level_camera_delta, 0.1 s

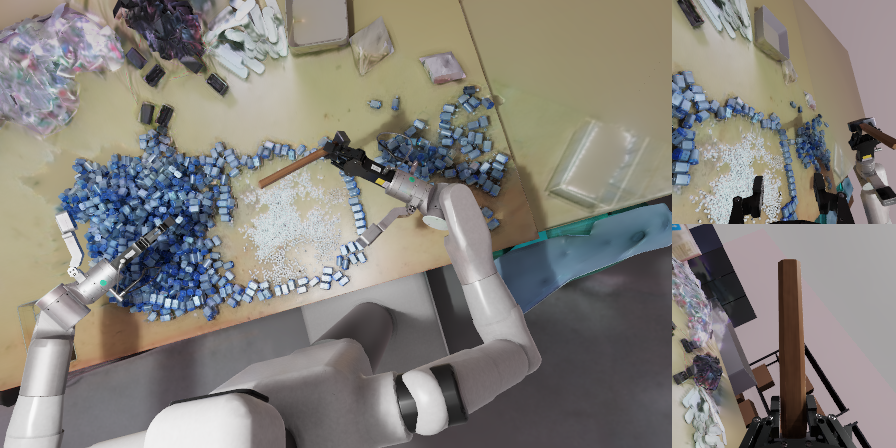R -197 852 175, -87 -28 42, 38 -90 20, 24. L -566 862 34, 61 42 67, 57 -82 0, 48. Camera 1116, -21 98 4, 98 21 0

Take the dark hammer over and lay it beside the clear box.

R475499490510492492476 L529501505503508490501
